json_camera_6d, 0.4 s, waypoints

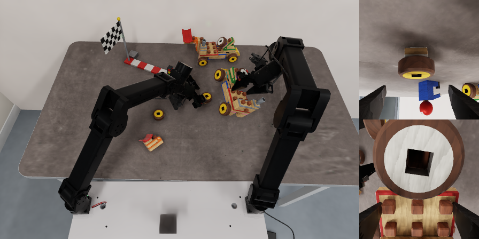R 242 -112 859, -53 38 76, 84 11 54, 77. L 96 -114 969, 65 10 76, -40 -80 45, 68. Camera 836, 1 -52 -86
{"right": {"position": [0.242, -0.112, 0.859], "rotation": [-0.123, -0.919, 0.375, 0.838, 0.106, 0.535], "gripper": 0.077}, "left": {"position": [0.096, -0.114, 0.969], "rotation": [-0.649, 0.596, 0.474, -0.402, -0.797, 0.451], "gripper": 0.068}}

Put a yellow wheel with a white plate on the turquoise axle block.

{"right": {"position": [0.242, -0.112, 0.859], "rotation": [-0.125, -0.920, 0.371, 0.838, 0.103, 0.537], "gripper": 0.036}, "left": {"position": [0.095, -0.109, 0.974], "rotation": [-0.657, 0.599, 0.457, -0.401, -0.792, 0.461], "gripper": 0.068}}
